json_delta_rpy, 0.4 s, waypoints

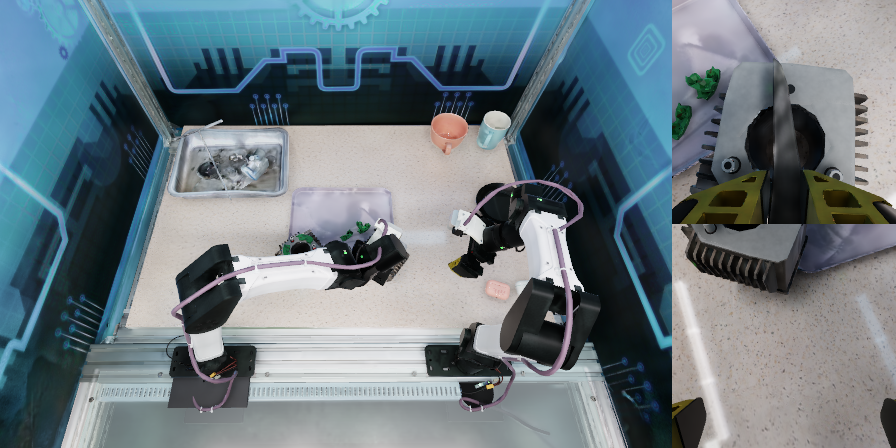R 234 -282 146, 18 54 -82, 94 -33 -1, 92. L 227 -97 123, 56 -34 -76, -55 -83 -4, 17. Camera -169 2 960, 50 1 -86, 0 -100 -1

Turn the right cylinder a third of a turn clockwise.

{"right": {"grip": 1.00}, "left": {"position": {"x": 6.9, "y": -5.2, "z": 6.6}, "rotation": {"roll": -2.8, "pitch": -1.3, "yaw": 2.0}, "grip": 0.00}}
